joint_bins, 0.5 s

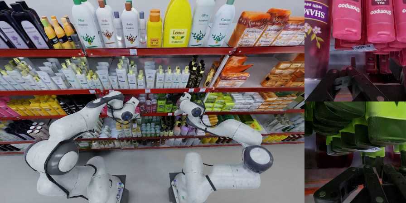R joints 80 -62 -77 -138 -113 160 55, 597 -215 518, 85 32 -42, -36 93 -1, 14. L joints -68 -21 51 -138 104 152 -105, 588 136 480, 85 5 -52, -7 100 -2, 60. Camera -129 -18 1276, 66 -4 -75, -4 -100 1

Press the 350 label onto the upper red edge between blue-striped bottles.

135 128 123 133 122 127 132 41 126 140 134 134 133 137 119 172
